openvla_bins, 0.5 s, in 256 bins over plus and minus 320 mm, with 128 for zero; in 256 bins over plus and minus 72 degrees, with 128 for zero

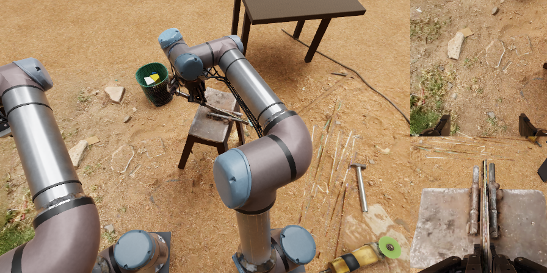R -10 -146 959, 33 54 77, -31 83 -46, 13. L -570 -11 740, -1 49 87, 99 -9 6, 87. Camera 806, -1 -52 -85

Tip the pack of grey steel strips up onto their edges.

127 133 138 129 126 129 0 128 128 128 128 128 128 255
